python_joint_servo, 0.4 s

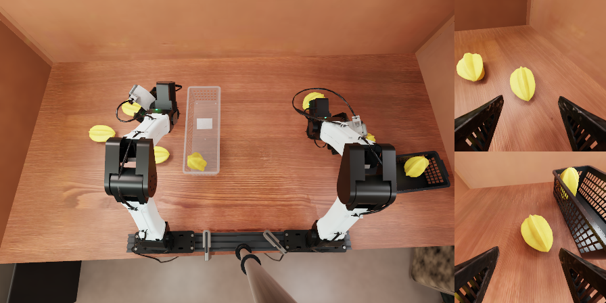R joints 0 111 62 -27 58 82, 354 -399 74, 11 -85 -52, -99 -5 -13, 89. L joints -4 116 70 -4 -46 -48, 479 344 96, 49 70 -53, 85 -51 11, 87. Camera 30 25 896, 31 1 -95, -1 -100 -2
right.servo_j([-0.008, 1.942, 1.076, -0.476, 1.010, 1.439])
right.gripper.move(0.089)
left.servo_j([-0.063, 2.032, 1.228, -0.073, -0.800, -0.838])
left.gripper.move(0.087)

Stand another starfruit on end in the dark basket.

right.servo_j([-0.011, 1.939, 1.056, -0.479, 1.061, 1.384])
left.servo_j([-0.066, 2.083, 1.170, 0.035, -0.880, -0.753])
